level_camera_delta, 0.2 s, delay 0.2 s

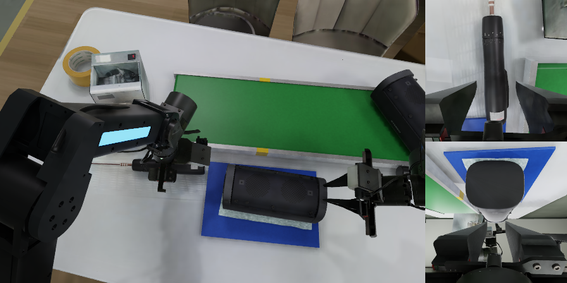R 250 630 167, -80 58 13, -16 1 -99, 29. L -110 692 264, -9 99 11, 8 -11 99, 54. Camera 760, 0 91 41, 100 0 0

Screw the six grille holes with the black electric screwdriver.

R497500496496501503501 L484504499489498508504
